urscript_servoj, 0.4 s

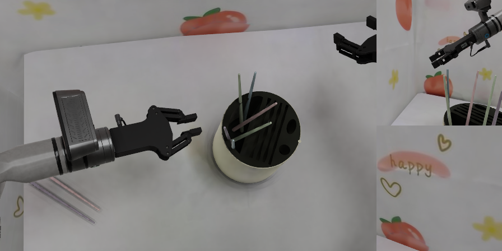R joints 12 115 -43 -114 -131 -92 147, 430 -326 260, 79 21 -58, 27 -96 1, 62. L joints -24 -104 -88 -74 73 -77 79, 331 -5 253, 7 -97 -25, -99 -9 9, 19. Camera 183 34 902, 22 -5 -97, -22 -98 0
servoj([0.2140, 2.0022, -0.7540, -1.9965, -2.2935, -1.6029, 2.5743]) # right
rq_move(0) # right
servoj([-0.4201, -1.8155, -1.5345, -1.2847, 1.2712, -1.3389, 1.3850]) # left
rq_move(179) # left

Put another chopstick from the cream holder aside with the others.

servoj([-0.6573, -2.0227, -1.5840, -0.7854, 1.1944, -1.2844, 1.6100]) # left
rq_move(174) # left
